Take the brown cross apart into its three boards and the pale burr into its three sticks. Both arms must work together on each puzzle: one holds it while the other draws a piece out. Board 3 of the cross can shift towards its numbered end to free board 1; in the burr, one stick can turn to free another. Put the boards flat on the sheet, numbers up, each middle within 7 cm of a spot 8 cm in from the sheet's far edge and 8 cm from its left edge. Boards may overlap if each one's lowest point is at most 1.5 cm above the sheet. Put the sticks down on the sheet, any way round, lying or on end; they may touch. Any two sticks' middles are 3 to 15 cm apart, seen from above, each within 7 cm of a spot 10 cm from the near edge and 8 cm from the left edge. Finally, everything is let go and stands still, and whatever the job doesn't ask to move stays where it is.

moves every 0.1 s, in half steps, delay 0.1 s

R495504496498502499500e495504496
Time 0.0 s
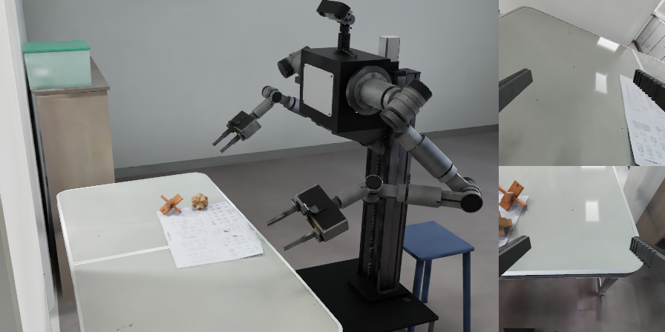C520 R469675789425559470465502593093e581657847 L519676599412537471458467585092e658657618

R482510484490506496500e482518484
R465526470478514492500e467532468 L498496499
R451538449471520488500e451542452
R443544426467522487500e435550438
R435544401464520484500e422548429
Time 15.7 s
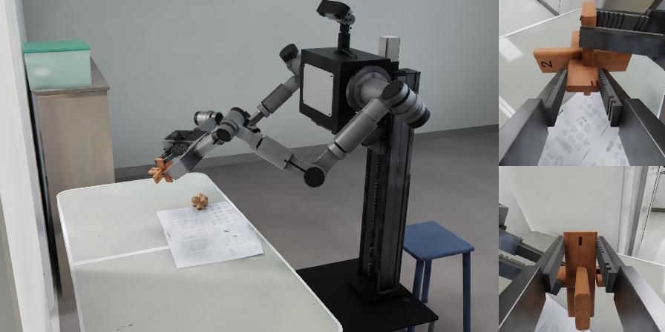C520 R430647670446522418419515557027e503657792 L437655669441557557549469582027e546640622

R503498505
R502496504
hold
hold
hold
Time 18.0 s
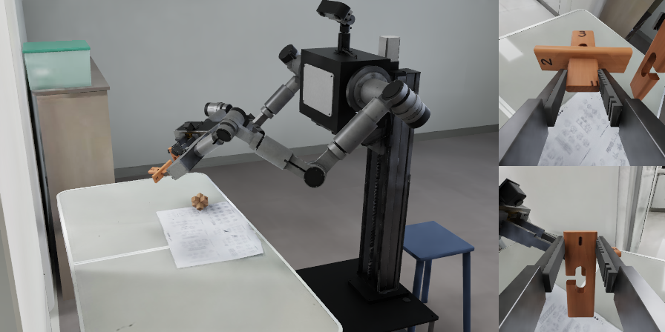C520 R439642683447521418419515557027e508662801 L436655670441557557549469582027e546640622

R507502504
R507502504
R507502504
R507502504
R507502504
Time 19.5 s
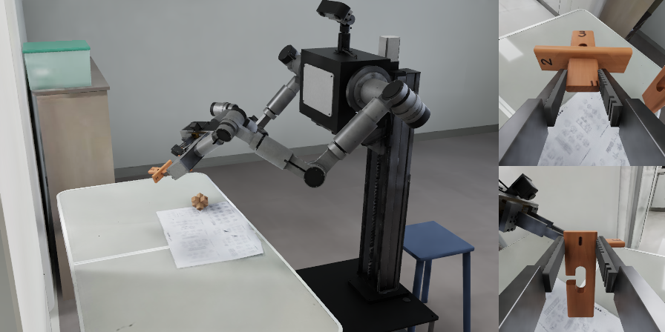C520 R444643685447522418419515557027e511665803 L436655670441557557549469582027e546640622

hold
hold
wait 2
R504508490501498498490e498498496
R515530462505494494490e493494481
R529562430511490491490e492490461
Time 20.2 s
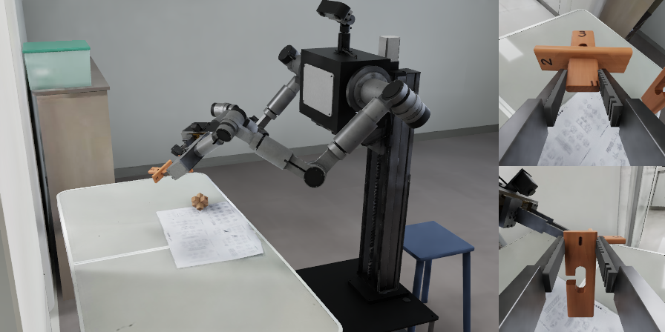C520 R445645684447523418419516556027e512664801 L436655670441557557549469582027e546640622

R546584402516488488490e488484444
R561602388522486487490e486476432
R568610389526484491490e488470426
R569616400529486494490e489468424
R563610419530488499490e492464427
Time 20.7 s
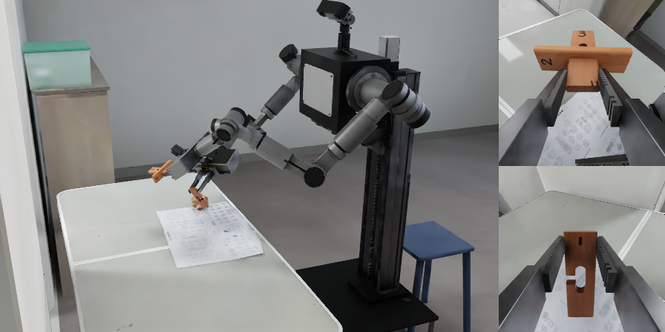C520 R461675656462547420414514549027e509658785 L436655670441557557549469582027e546640622

R549598442529490504490e496464435
R533580460524494505490e498468445
R518556473519496506490e500474457
R509532487512498505490e501484474
R502510494e501494490
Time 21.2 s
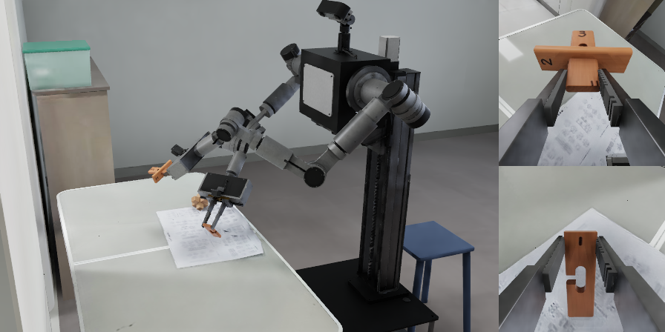C520 R469694646464561429411501546027e508652772 L436655670441557557549469582027e546640622

hold
hold
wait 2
R500506500500498500506
R500514500
R500518500
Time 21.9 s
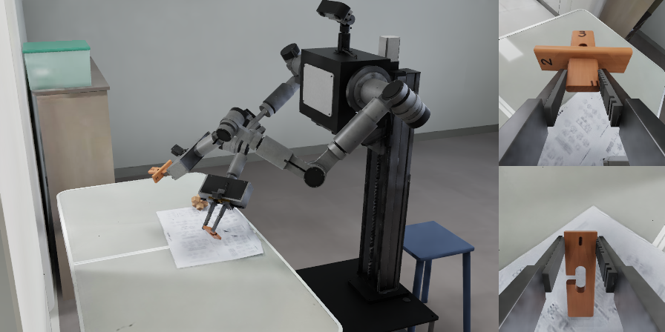C520 R469695646464561429411500545027e508651771 L436655670441557557549469582027e546640622

R500518500e520510496
R497518495e521506489
R495516488
R496508489
R497510492
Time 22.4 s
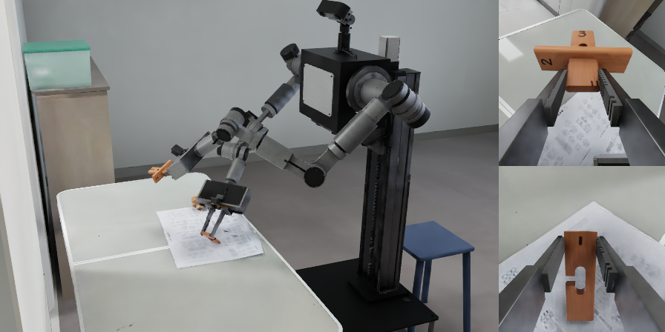C520 R468699644464560429411500545028e511651769 L436655670441557557549469582027e546640622

R495514490
R495512490
R497512492
R498512493
R498512493e513498488
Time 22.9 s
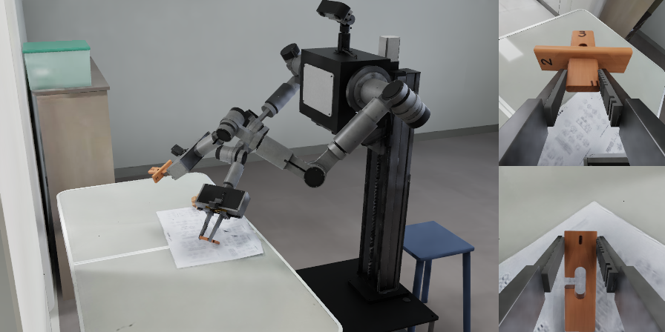C520 R466701642464560429411500545028e511650767 L436655670441557557549469582027e546640622

R498510496e515500489
R500510497
R498510496
R500510497
R500508497
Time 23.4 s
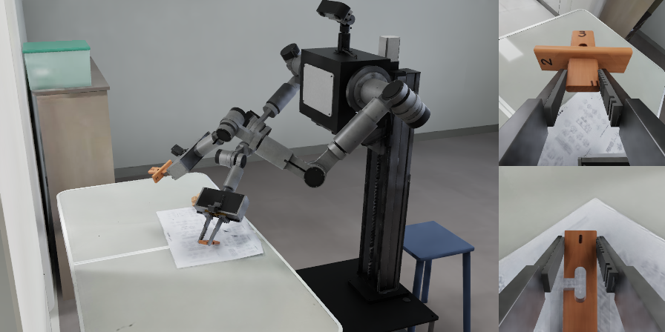C520 R466704641464560429411500545028e513649764 L436655670441557557549469582027e546640622

R500506497
R500506497
R498506499
R498506499
R498506499
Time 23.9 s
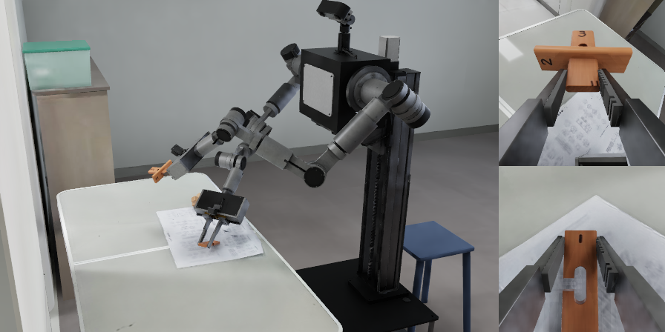C520 R465705640464560429411500545028e514648763 L436655670441557557549469582027e546640622

R501506498
R501506498
R498508499
R498508499
R498506499
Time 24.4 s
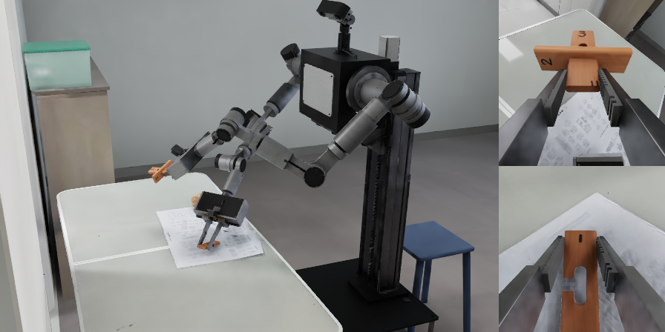C520 R465707639464560429411500545028e514648762 L436655670441557557549469582027e546640622

R501506498
R500504500e512502495
hold
hold
hold
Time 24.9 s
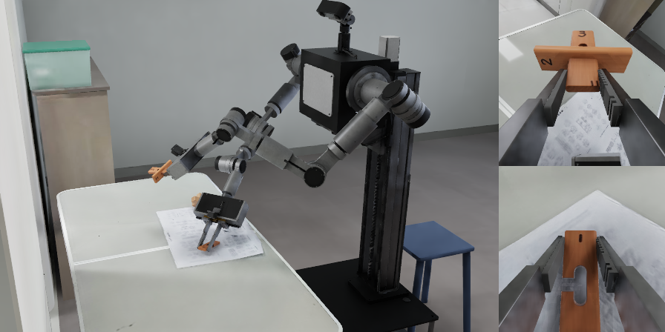C520 R465708639464560429411500545028e516648761 L436655670441557557549469582027e546640622

hold
R500502500500500500515
R500502500500500500515
R500500500500500500508
hold
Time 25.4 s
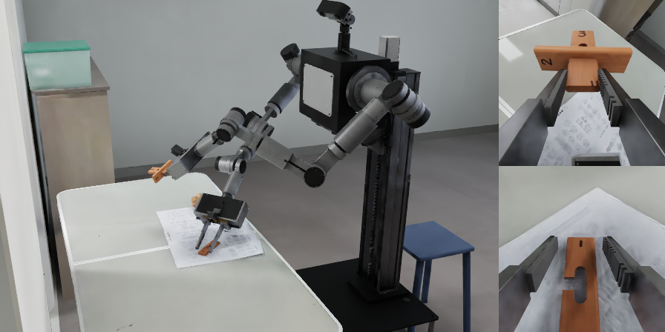C520 R465708640464561429411500545042e516648761 L436655670441557557549469582027e546640622

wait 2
R500488500
R500476500
R500482500
R499482502
R500476500
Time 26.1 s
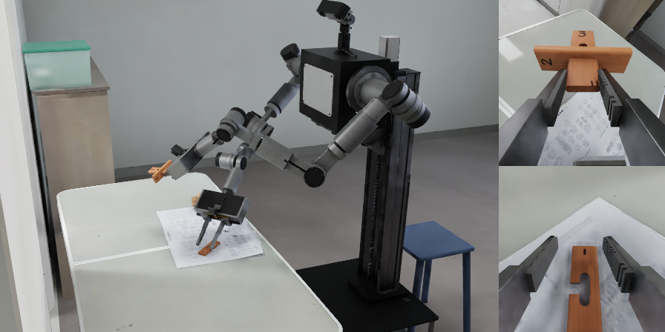C520 R466704639465561429411500545042e515648762 L436655670441557557549469582027e546640622

R500482500
R499494502
hold
hold
hold
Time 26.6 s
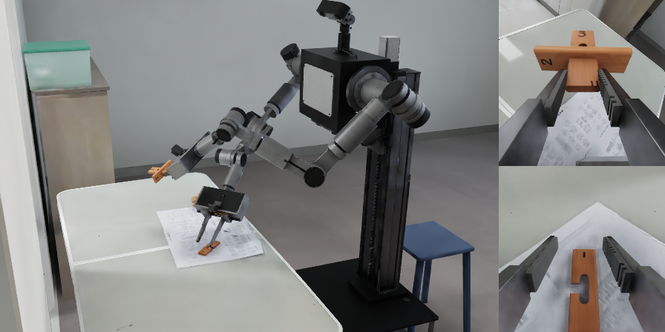C520 R466702639465561429411500545042e515649763 L436655670441557557549469582027e546640622

hold
R499496502502498504500e500500500
R498486506508494512500e497502503
R491472513514486523500e492502509
R486460522519480536500e486506517
R477448533524478545500e483508522
R470438546530478553500e482508524
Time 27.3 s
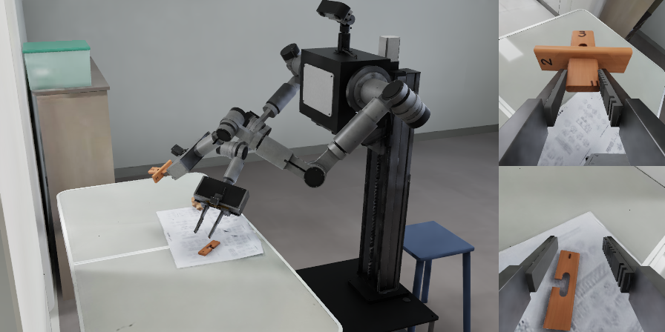C520 R464695643460561431408476533042e513649765 L436655670441557557549469582027e546640622

R464426556532480557500e479508527
R460414566535484560500e478508528
R457406577535490560500e479506530
R460402585534494559500e481508531
R465402589532498555500e481508531
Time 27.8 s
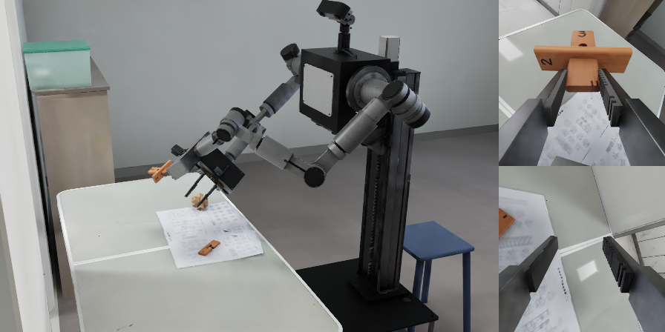C520 R454672659438553442433426503042e508651772 L436655670441557557549469582027e546640622

R470406588527502548500e482506530
R479414585523504541500e485506527
R486428573519506533500e489504522
R491448556514506523500e492502515
R495470533508504512500e495502509
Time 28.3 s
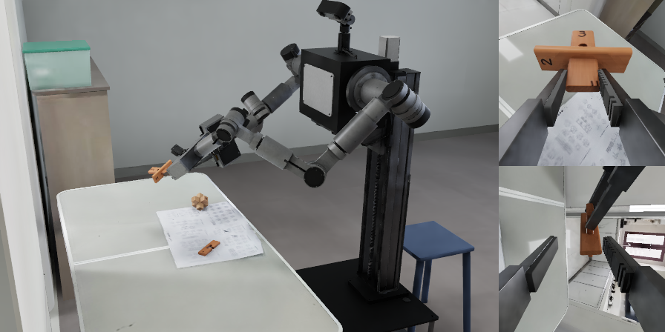C520 R449650680419537454466407485042e504653778 L436655670441557557549469582027e546640622

R499490513e498502506
hold
hold
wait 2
R484506488e496496499
R448520462500498500500e486484488
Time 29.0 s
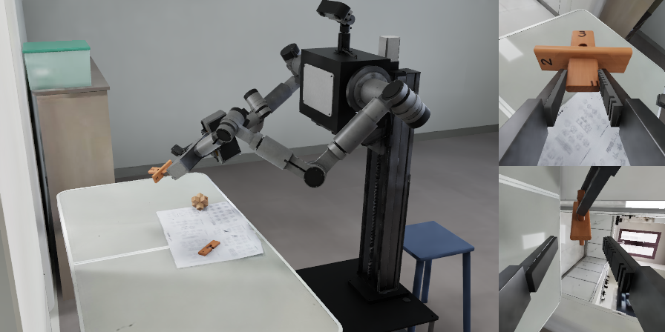C520 R448648683417536456469407483042e503652779 L436655670441557557549469582027e546640622

R423530448501498498500e480474483
R436524460e485476484
R473508482e494490492
R497500495
hold
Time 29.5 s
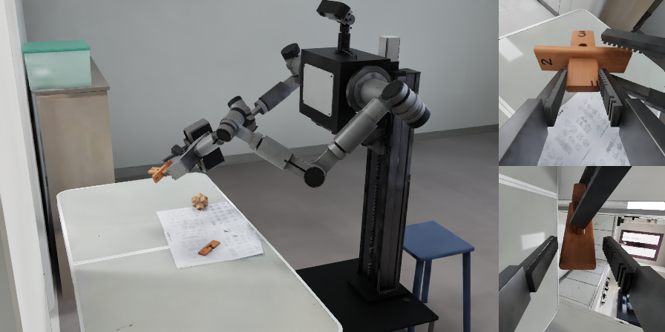C520 R435653675418536456468407482042e500648776 L436655670441557557549469582027e546640622

hold
hold
R499502502498498499460
R496504505498498499460
R496502505498498499469
R499500502500500500473e514510499
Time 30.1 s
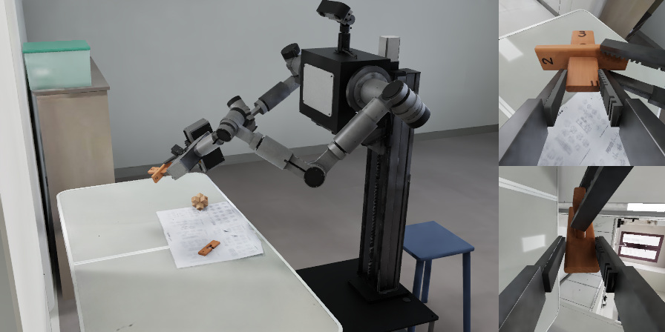C520 R435653675419537455468407482027e500649777 L436655670441557557549469582027e546640622

R500500500500500500473e515510495
R503502500500500500473
hold
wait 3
R500500503497494503490
R499500504493490508490
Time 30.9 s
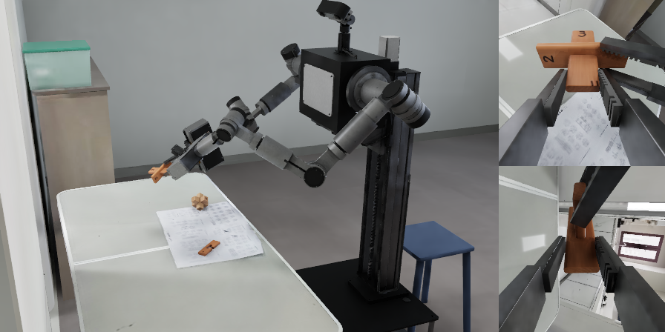C520 R435653676419536454468407482027e501650778 L436655670441557557549469582027e546640622

R498502509492490509490
R500502506496494505490
R496502505
R495500503e511508502
R495500503e513510501
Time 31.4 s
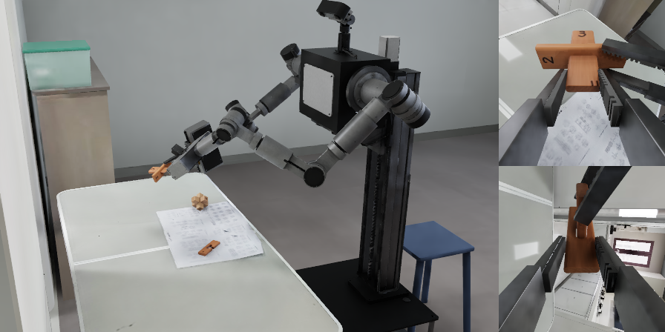C520 R435654677420531448473405484027e501653784 L437655670441557557549469581027e546640622

R493502505
R495502503
R495502503
R493500505
R495500503
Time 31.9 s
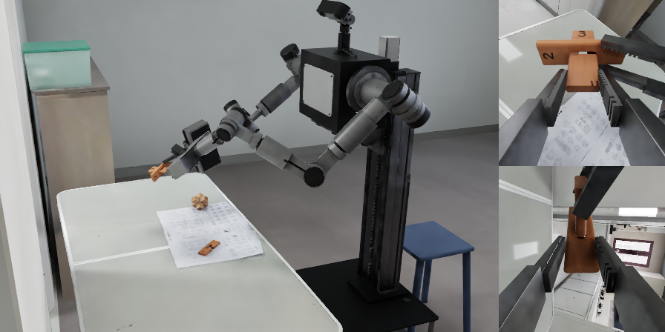C520 R433654677420531448474405484027e502654784 L436655670441557557549469581027e546640622

R495502503
hold
hold
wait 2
R490502505
R478504510
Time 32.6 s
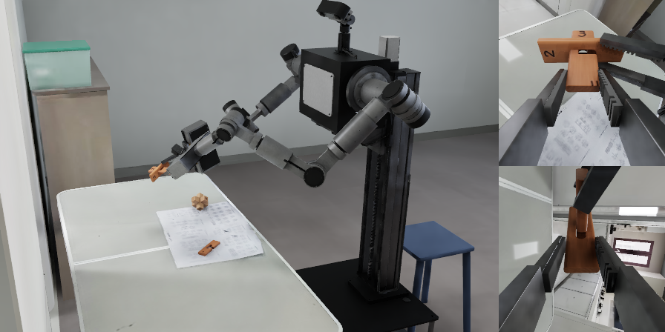C520 R432654678420531448474405484027e501654785 L436655670441557557549469581027e546640622

R485504508
R486504509
R481504513
R485502508
R488502508
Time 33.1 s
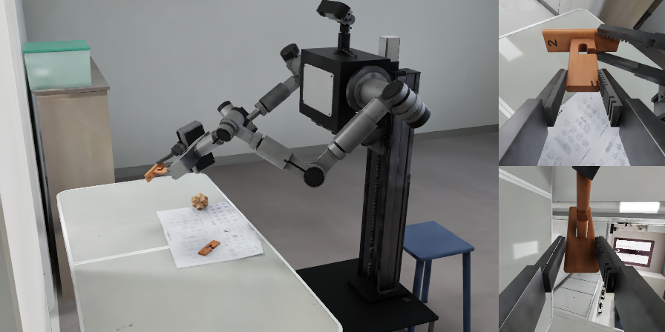C520 R428655681420531448473405484027e500654788 L436655670441557557549469582027e546640622

R484504510e505506507
R486504509e507508504
R489504506
R488502508
R486502509
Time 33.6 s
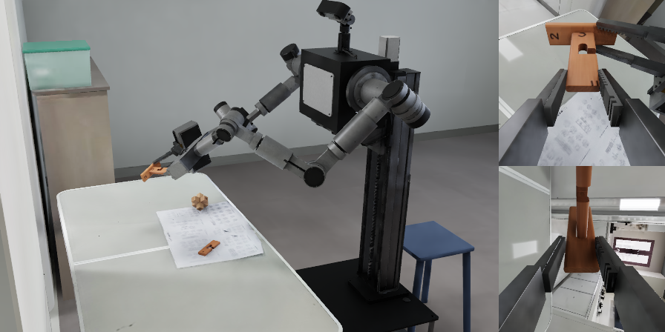C520 R424656683420531448474405484027e500654789 L436655670441557557549469582027e546640622

R489502506
R496506505
R499510504
R499510504
R499510504
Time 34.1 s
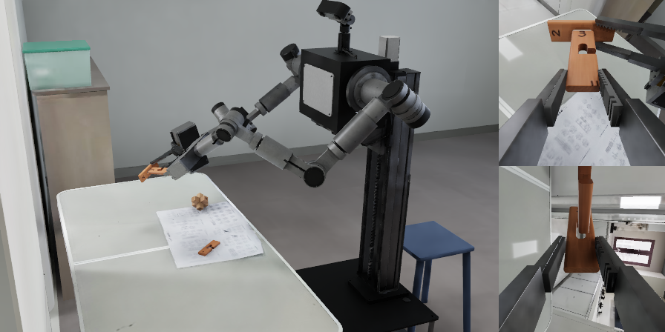C520 R422657684420531448474405484027e500655791 L436655670441557557549469582027e546640622

R499510504
R497508503
R499506502
R500506503
R500506503
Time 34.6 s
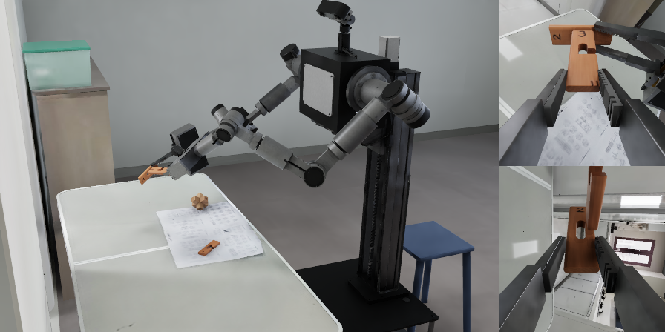C520 R422659685420531448473405484027e500655792 L436655670441557557549469582027e546640622

R497508503
R499504502
R499504502
R500506503
R500506503
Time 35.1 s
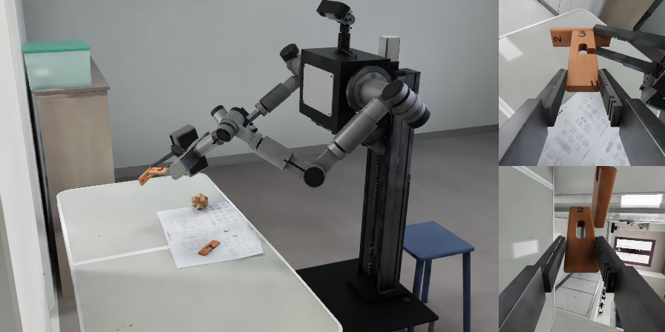C520 R422661686420531448473405484027e500656793 L436655670441557557549469582027e546640622

R499506502
R499506502
R500506503
R500506503
hold
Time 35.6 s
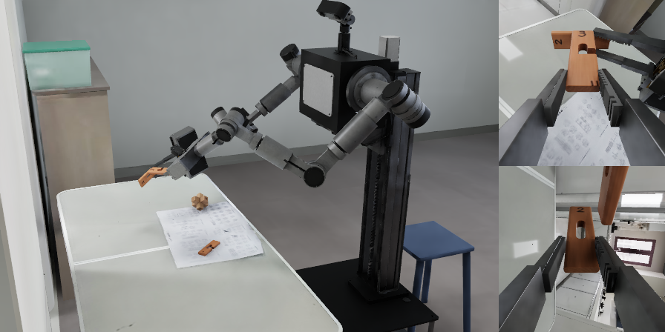C520 R422662686420531448474405484027e501656793 L436655670441557557549469582027e546640622

hold
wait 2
R504506495497500497490e500500500
R512522484491498489490e503502497
R526544467483496477490e508504491
R541564453475498465490e511504488
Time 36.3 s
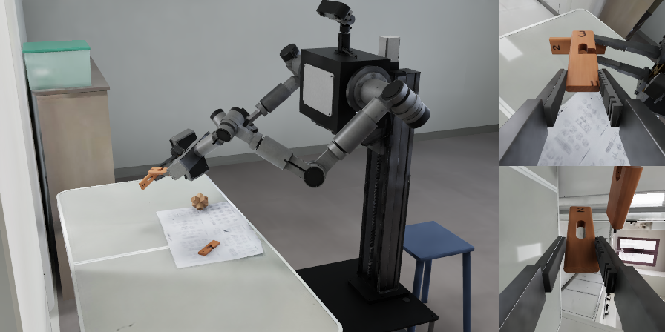C520 R423666684422533446468406489027e501657793 L436655670441557557549469582027e546640622

R556574442467500455490e513504482
R564580439463500449490e516506482
R571584440462504443490e520506480
R575582441461508439490e520506477
R577574442462510437490e520506477
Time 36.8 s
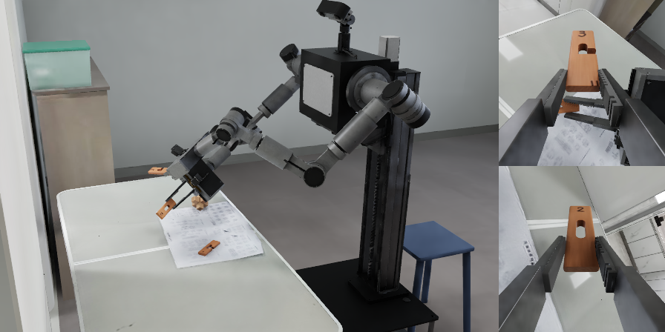C520 R439686669439545434429432519027e505658789 L436655670441557557549469582027e546640622

R570568450463512439490e520504480
R564558458468514443490e519504482
R556548467473516449490e517504483
R545536473477514456490e515502486
R533528481482510469490e511502491
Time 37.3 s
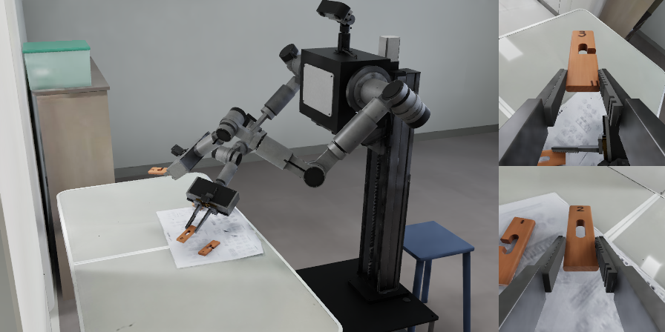C520 R455702658456551426411485543027e510659784 L436655670441557557549469582027e546640622

R518516489490508481490e505502494
R507506495498502493490e503500497
hold
hold
hold
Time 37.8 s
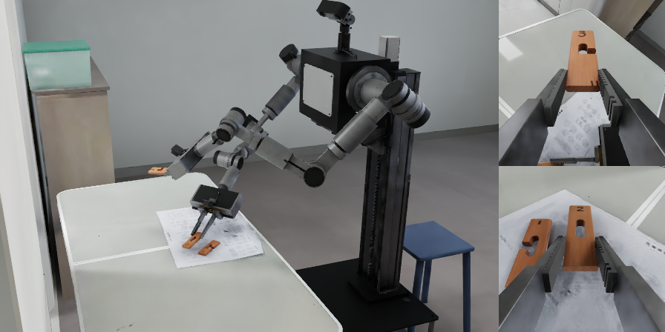C520 R459705656459552425412498547027e511659783 L436655670441557557549469582027e546640622

hold
R500502500
R500506500
R500506500
R500506500
R501506498
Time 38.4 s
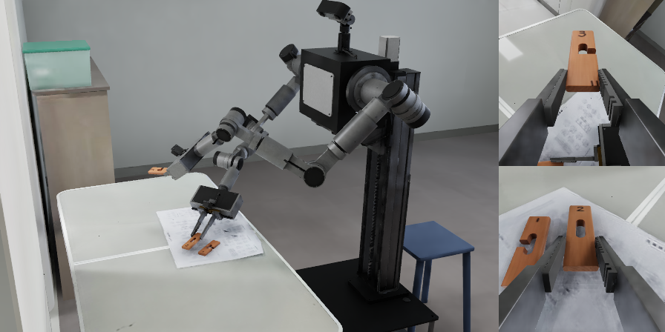C520 R459706656459552425412499547027e511659783 L436655670441557557549469582027e546640622

R500506500
R500506500
R500508500
R500508500
R500506500
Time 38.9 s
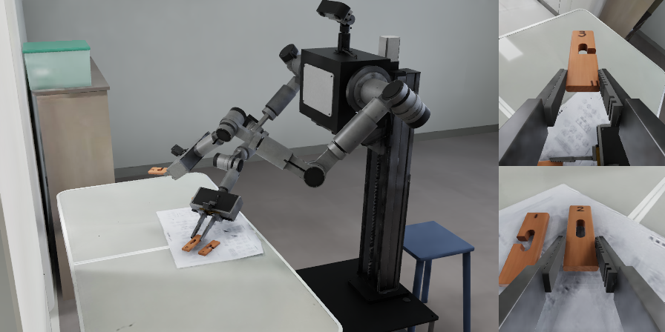C520 R459708656459552425412498547027e511659782 L436655670441557557549469582027e546640622

hold
hold
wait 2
R501500498499500502514
R501500498500500500509
R500500500500500500506
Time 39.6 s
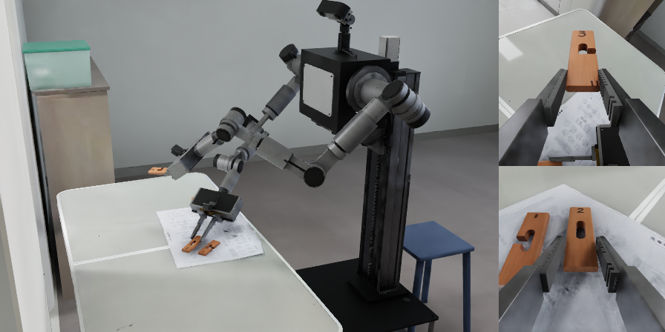C520 R459708656459551425412498547033e512659782 L436655670441557557549469582027e546640622

hold
hold
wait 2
R500488500
R500478500
R500482500
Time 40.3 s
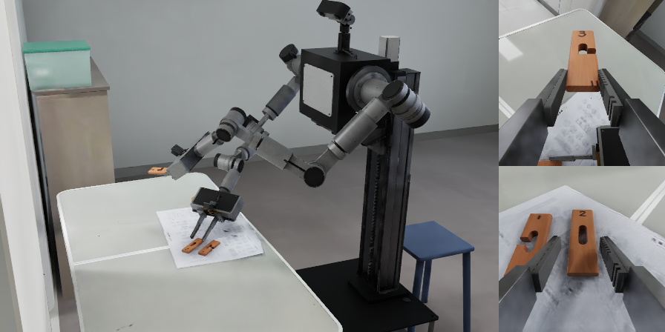C520 R459707655459551424412498547036e512660782 L436655670441557557549469582027e546640622

R499482502
R499476502
R500482500
R500482500
R500476500
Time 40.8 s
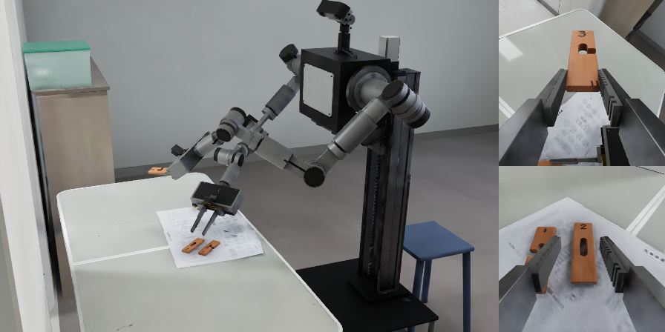C520 R460701655459551424412498547036e511659783 L436655670441557557549469582027e546640622

R500480500
R499494502
hold
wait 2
R494504510501502496500e497500503
R478514537505508483500e494502513
